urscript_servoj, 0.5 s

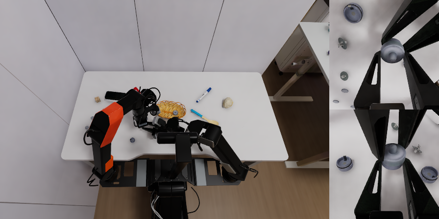R joints 59 132 -43 -79 15 -1, 231 143 52, 27 95 -17, 96 -28 0, 26. L joints -36 110 -87 66 -1 33, 233 154 74, 1 0 -100, -93 -36 -1, 29. Camera -167 38 937, 49 -1 -87, 0 -100 1
servoj([1.0242, 2.3075, -0.7586, -1.3739, 0.2655, -0.0092]) # right
rq_move(186) # right
servoj([-0.6316, 1.9234, -1.5103, 1.1504, -0.0135, 0.5749]) # left
rq_move(177) # left

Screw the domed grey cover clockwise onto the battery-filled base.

servoj([1.0307, 2.2280, -0.5545, -1.4961, 0.2123, -0.0003]) # right
rq_move(135) # right
servoj([-0.6113, 1.9091, -1.4701, 1.1286, -0.0180, 0.6106]) # left
rq_move(255) # left
